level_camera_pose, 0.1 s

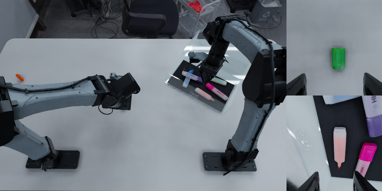R 282 620 419, -2 97 -24, 62 20 76, 40. L -100 651 321, 3 92 38, 100 0 -8, 65. Camera 733, 0 88 47, 100 0 0
R570655355498597476562520576040 L475663330503592538600500492065

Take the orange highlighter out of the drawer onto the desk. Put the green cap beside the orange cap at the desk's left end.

R572654354499597477561519577039 L476664330503591540600500492065
